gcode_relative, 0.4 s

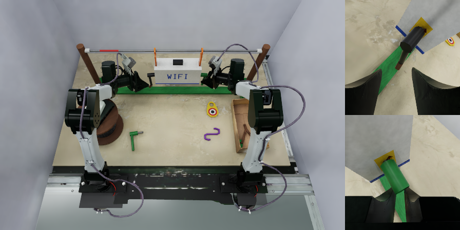R 507 -154 89, 48 81 -33, 86 -51 -1, 12. L 484 151 93, 48 -83 -29, -75 -56 36, 54. Camera -171 11 957, 48 -1 -88, 0 -100 1

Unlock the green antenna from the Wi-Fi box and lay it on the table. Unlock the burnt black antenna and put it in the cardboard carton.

T1 G91 G1 X0.0 Y0.0 Z0.0 A0.0 B0.0 C0.0 S0.0
T2 G91 G1 X10.5 Y-15.7 Z-7.2 A0.2 B0.0 C0.3 S54.4
